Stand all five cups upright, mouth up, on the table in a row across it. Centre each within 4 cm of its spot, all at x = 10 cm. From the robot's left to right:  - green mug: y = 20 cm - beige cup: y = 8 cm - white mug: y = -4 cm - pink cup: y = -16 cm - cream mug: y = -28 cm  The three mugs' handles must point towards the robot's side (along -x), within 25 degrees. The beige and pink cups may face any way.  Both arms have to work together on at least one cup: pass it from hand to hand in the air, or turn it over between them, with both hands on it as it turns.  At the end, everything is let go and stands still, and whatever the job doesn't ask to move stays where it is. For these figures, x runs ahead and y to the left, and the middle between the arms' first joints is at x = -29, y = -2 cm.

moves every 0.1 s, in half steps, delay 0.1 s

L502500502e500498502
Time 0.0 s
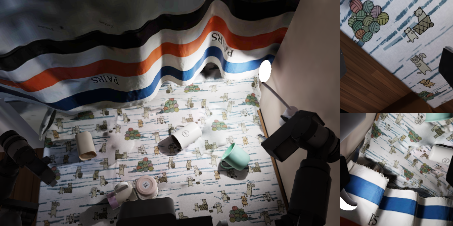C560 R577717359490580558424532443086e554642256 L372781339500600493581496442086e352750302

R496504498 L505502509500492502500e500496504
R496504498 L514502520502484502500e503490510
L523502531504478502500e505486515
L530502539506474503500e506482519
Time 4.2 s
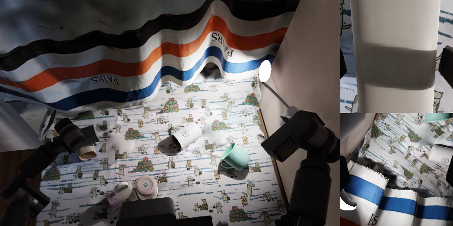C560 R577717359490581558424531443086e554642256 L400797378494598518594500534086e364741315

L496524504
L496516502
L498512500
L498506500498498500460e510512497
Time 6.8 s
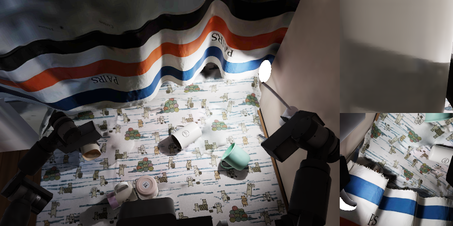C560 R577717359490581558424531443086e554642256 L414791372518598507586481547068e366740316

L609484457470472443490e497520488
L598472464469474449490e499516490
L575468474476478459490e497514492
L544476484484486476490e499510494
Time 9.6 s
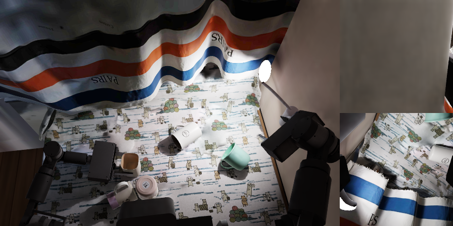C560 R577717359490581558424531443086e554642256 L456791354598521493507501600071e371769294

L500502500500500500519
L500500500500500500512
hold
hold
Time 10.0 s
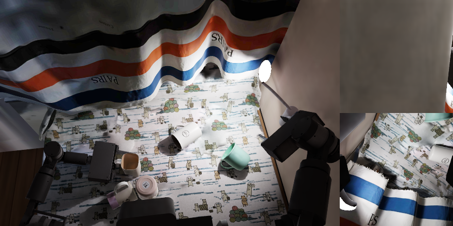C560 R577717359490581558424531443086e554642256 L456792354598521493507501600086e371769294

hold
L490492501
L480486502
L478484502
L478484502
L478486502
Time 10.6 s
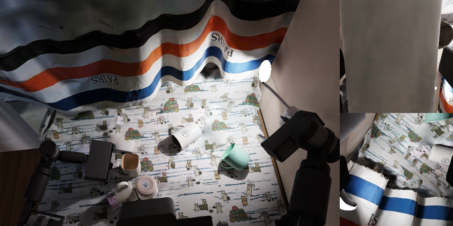C560 R577717359490581558424531443086e554642256 L452788355598521493506501600086e369768294

L478484502
L486490501
L486490501
L480486502
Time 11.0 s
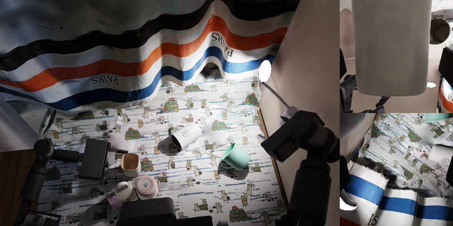C560 R577717359490581558424531443086e554642256 L447785355598521493507501600086e366767294

L477484504
L478484502
L476484501
L478484502
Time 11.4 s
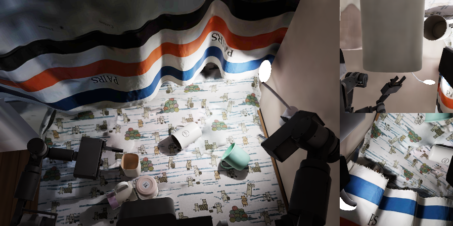C560 R577717359490581558424531443086e554642256 L443782355598521493507501600086e364766294

L486490503
L488492501500500500460
L484488500500500500460
L490492501500500500479
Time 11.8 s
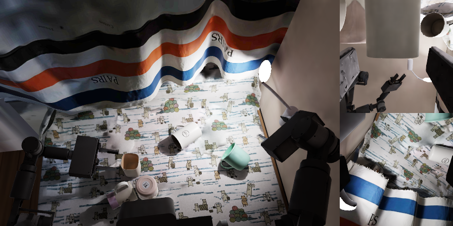C560 R577717359490581558424531443086e554642256 L439780356598521493507501600046e362764294

L498498500502500500494
hold
hold
hold
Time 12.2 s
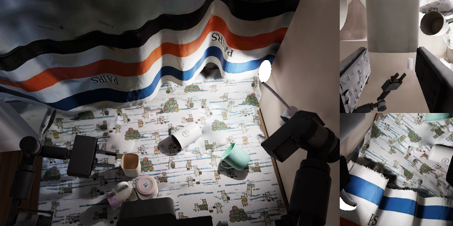C560 R577717359490581558424531443086e554641258 L439779356598521493507501600041e362764294

R494510501496496500500e501498510
R476538499484488498500e502492538
R456570495468480495500e503490571
R441594488458472496500e504492597
R434606477454468499500e506498611
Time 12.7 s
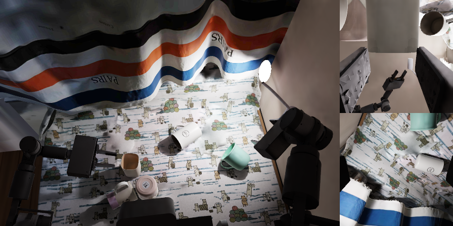C560 R566734357483593534437516424086e554641273 L439779356598521493507501600041e362764294

R435606467452470501500e506508613
R443594464456472501500e505516605
R457574465466478502500e503518583
R474544477479488504500e503514551
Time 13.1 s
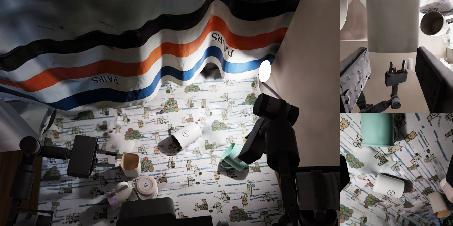C560 R556751351479598504451493413086e555642289 L439779356598521493507501600041e362764294

R491516491492496501500e502506518
R498504498
hold
hold
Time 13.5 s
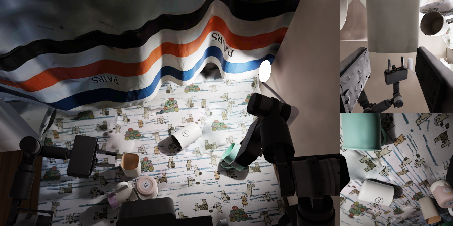C560 R554753350478598500453490412086e555645296 L439779356598521493507501600041e362764294

hold
R505510507498502498500e499506514
R521536526493504491500e495522548
R536568542488506485500e489546583
R545594547486508480500e484566599
R546604541486506478500e484578595
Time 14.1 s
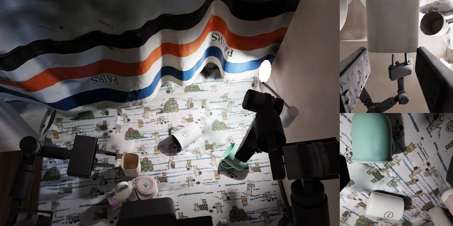C560 R561766358488599494448488416086e554652308 L439779356598521493507501600041e362764294

R537594528486504480500e486574577
R523560514491502489500e491550547
R508524503e498518516
R502504500
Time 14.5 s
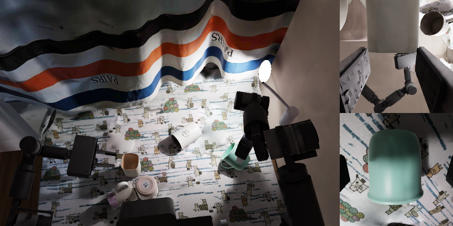C560 R567779362497599487445488417086e552663320 L439779356598521493507501600041e362764294

hold
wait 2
R500512502
R500522502500498498500
R500526498
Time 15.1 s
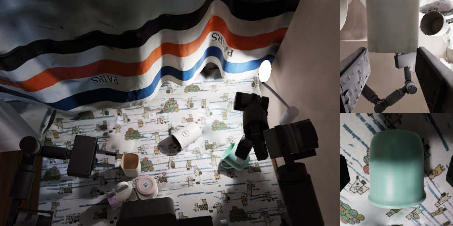C560 R567781362498599488445489417086e551664321 L439779356598521493507501600041e362764294

R500528496
R498528496
R498528496e489520509
R500528496e491520509
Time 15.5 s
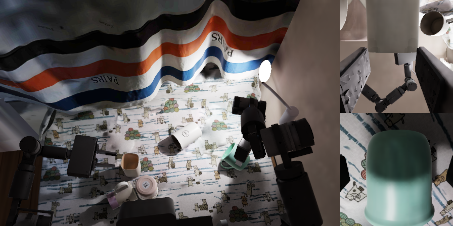C560 R566787361498599488446489417086e551667323 L439779356598521493507501600041e362764294

R500522498
R500522498
R498526496
R498526496
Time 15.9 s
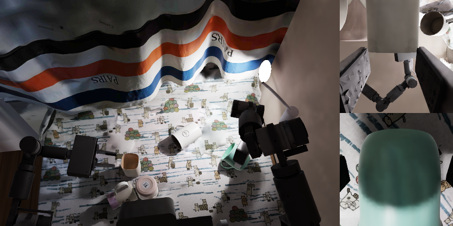C560 R567793361499599488445489417086e550670325 L439779356598521493507501600041e362764294

R500526496
R500528496
R498522496
R498514498
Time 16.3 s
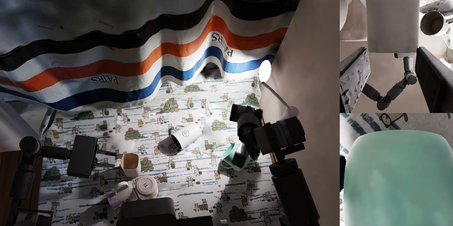C560 R567798360499599488445489417086e549673327 L439779356598521493507501600041e362764294

R500510498
R500506498500500500460
R500500500500500500460
R500500500500500500460
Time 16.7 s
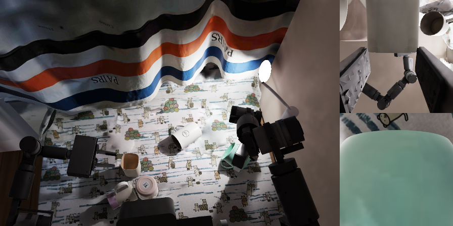C560 R567799360499599488446489417080e549674327 L439779356598521493507501600041e362764294

R500500500500500500460
R500500500500500500460
R500488500
R500476500
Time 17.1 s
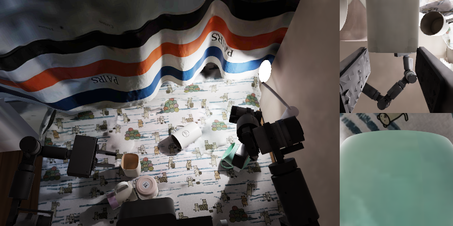C560 R567798360499599488445489417080e549673327 L439779356598521493507501600041e362764294

R498472502
R498472500
R500472500
R500474500
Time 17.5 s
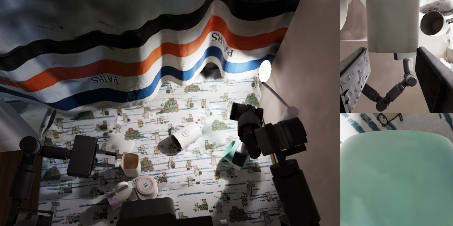C560 R566792360498599488446489417080e549670324 L439779356598521493507501600041e362764294

R500474500
R500472500
R500480500
R500492500
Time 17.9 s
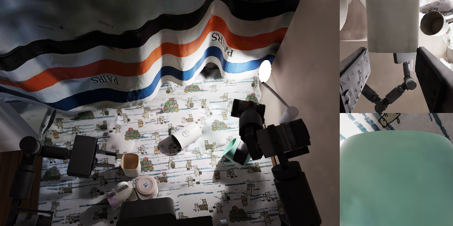C560 R566787360498599488446489417080e549667322 L439779356598521493507501600041e362764294

hold
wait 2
R476500498497494506490e502500500
R410496491496478524490e502496498
R333484481495460544490e503488494
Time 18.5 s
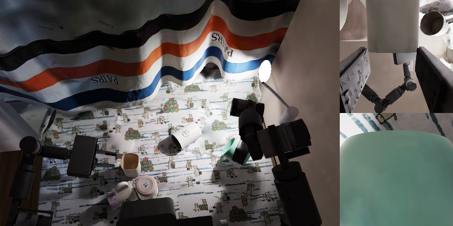C560 R558787359492599486454483413080e549666322 L439779356598521493507501600041e362764294

R278460467496448558490e503484492
R254428450499440566490e505480490
R263398439505440571490e507478489
R296384436507446567490e507482491
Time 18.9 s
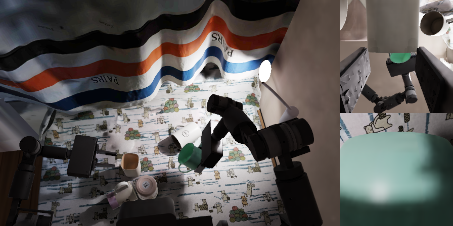C560 R507772349455585473508474404080e550663320 L439779356598521493507501600041e362764294

R347394448507458553490e507488495
R411430467503476532490e504494498
R469474487501492512490e502498498
R496496498
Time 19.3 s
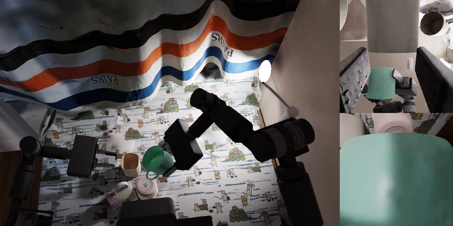C560 R485757341440572465533482407080e551660319 L439779356598521493507501600041e362764295

hold
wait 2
L521478494508510503500e510490519
L567422477529534511500e536468558
L605366453556558524500e564438595
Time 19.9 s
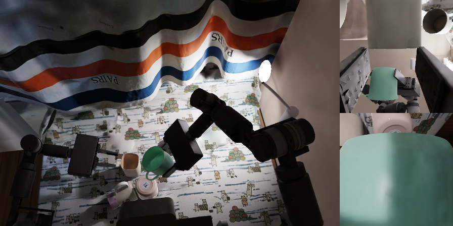C560 R485757341440572465533482407080e551660319 L445772353595526484518491598041e366759301

L609346435575566536500e583408609
L591356435582558541500e588390598
L562388448575542536500e577396570
L534430467550524521500e550430539
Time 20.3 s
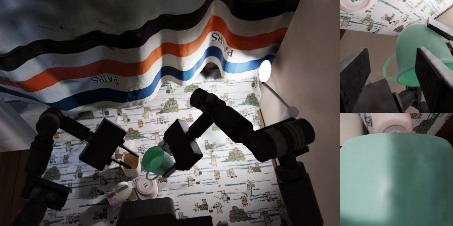C560 R485757341440572465533482407080e551660319 L465742339572564474563455564041e381743318

L511474489519508508500e519474512
L502496498
hold
hold
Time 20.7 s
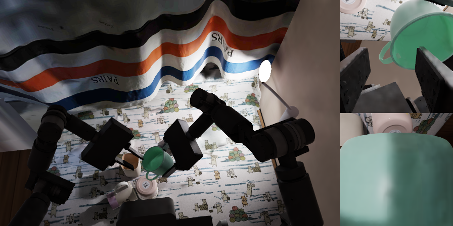C560 R485757341440572465533482407080e551660319 L466739338569568477567452557041e386737321

hold
L508506497
L515514493502500502500
L519518492
L519518494e492502499
Re517498508 L519518494e486500501
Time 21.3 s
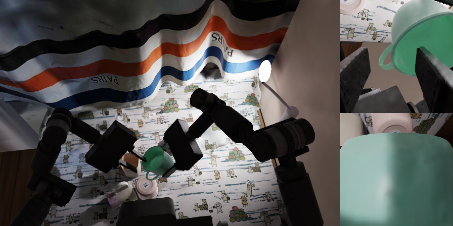C560 R485757341440572465533482407080e552660320 L471743336568570477567453557041e386738321

Re519498510 L517520494
L517520494
L519520494
L519518494e494502499
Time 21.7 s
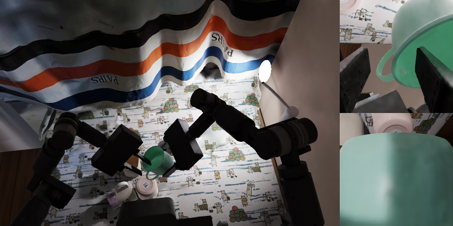C560 R485756341440572465534483407080e554660320 L474747335568570477567453557041e385739320

L511510495e488494503
L504508498
Re513500507 L506506499
Re513500507 L504502498500500500460
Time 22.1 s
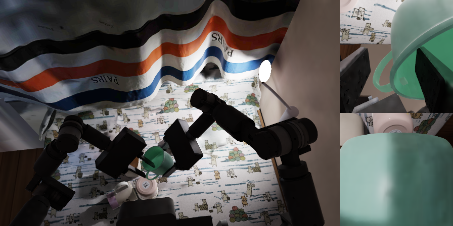C560 R485756341440572465533482407080e554660321 L476749334568570477567453557041e385740320

L500500500500500500460
L502498500500500500485
L500500500502502500490
L500502500502502500490
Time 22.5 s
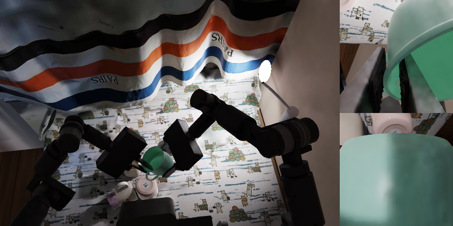C560 R485757341440572465534483407080e555660321 L476749335568569477566454559011e385740320

L500502500500502500490
R500500500500500500514
R500500500500500500507
R500500500500500500505
L500500500500500500492
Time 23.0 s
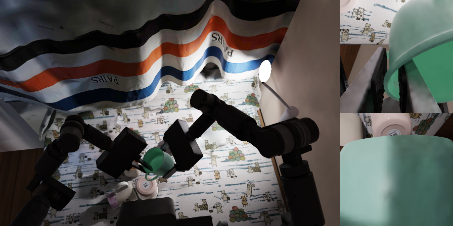C560 R485756341440572464534482408086e555660321 L476749334568570477567453557009e385740320

L500500500500500500492
L500498500500500500492
R506490503 L494502497
R510478505 L491504493
R511474507 L489504493e476500498
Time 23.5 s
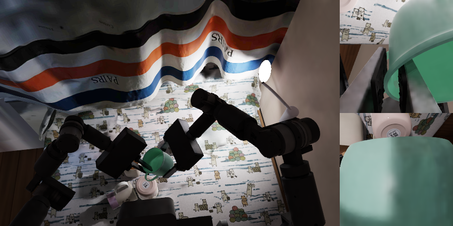C560 R486754341440572464534482408086e556659321 L475749334568570477567453557009e384740320

R511476507 L489504493e474498497
R511480507 L488504495
R509482507 L490504495
R510482505 L492504495
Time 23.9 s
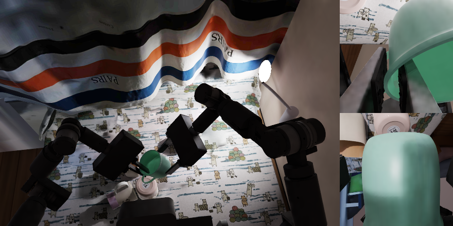C560 R488749343440572465533482407086e558657320 L473750332568570477568453557009e380740319

R508484505 L492504495
R508486505 L492502495
R508488503 L494502497
R506490503 L494502497
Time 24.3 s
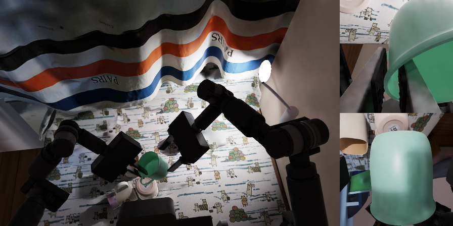C560 R490747344440572465533482407086e559656319 L472751331568570477568453557009e379741319

R504482502 L494494497
R504474502 L496486498
R502480502 L498486500
R502482502500500500460 L498486500
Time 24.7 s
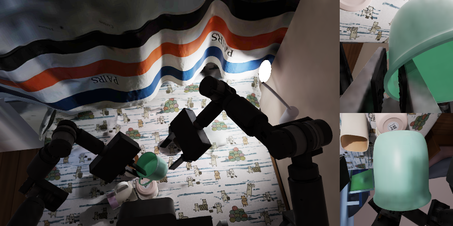C560 R491743345440572465533482407086e560655318 L471749331568570476568453557009e379741319

R504480500500500500460 L496486498
R504488500500500500478e493496491 L498492498
R500496500500500500494e490500495
hold
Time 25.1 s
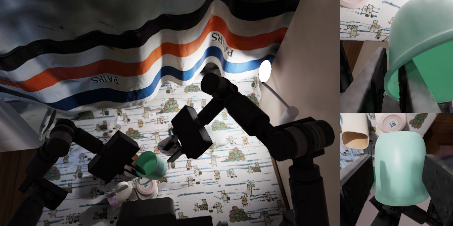C560 R491740345440572465533482407041e560654317 L470748330568570476568453557009e378740319

hold
hold
L456520540497482508492e481510492
L345566613491440529492e443530470
L252596637485412545492e420540453
